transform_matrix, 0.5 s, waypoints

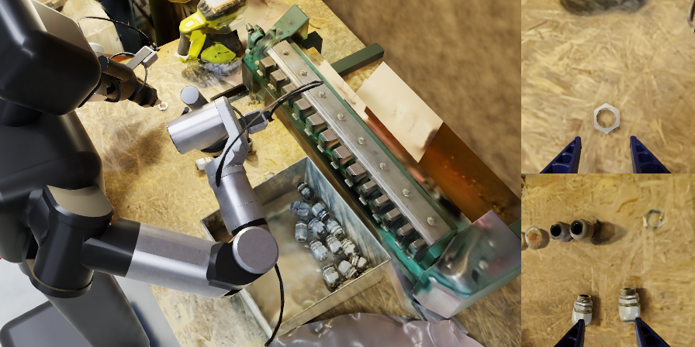R 373 -34 171, 38 28 -88, -4 -95 -32, 36. L 318 288 65, 55 19 -82, 32 -95 0, 37. Camera 41 -701 1281, 27 45 -85, 85 -53 0
right matrix: 0.926 -0.038 0.376 0.373 -0.153 -0.948 0.279 -0.034 0.346 -0.316 -0.883 0.171; gripper: 0.036
left matrix: 0.772 0.324 0.547 0.318 0.266 -0.946 0.186 0.288 0.578 0.002 -0.816 0.065; gripper: 0.037

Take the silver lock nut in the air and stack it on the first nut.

done
